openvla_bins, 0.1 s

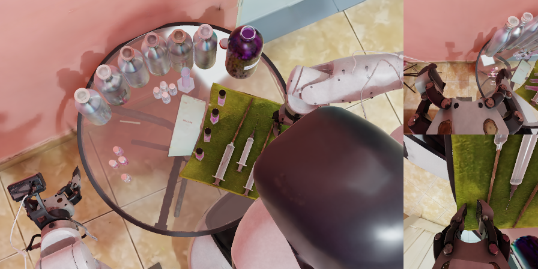R 229 -8 1397, -12 45 88, -95 -32 4, 20. L -348 105 1155, -33 -65 68, 91 -41 5, 120. Camera 1389, 0 -16 -99

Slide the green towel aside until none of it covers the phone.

129 127 128 128 129 126 43 128 128 128 128 128 128 255
